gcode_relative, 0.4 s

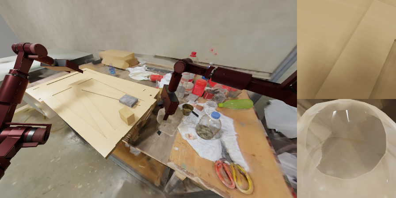R 634 -95 70, -1 14 -99, 100 8 0, 89. L 906 551 222, 74 -4 -67, -6 -100 -1, 91. Base. Camera 220 1 529, 77 0 -64, 0 -100 0

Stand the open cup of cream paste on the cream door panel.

T1 G91 G1 X0.4 Y-2.4 Z3.4 A-0.5 B-0.1 C0.0 S92.0
T2 G91 G1 X0.0 Y0.0 Z0.0 A0.0 B0.0 C0.0 S91.8
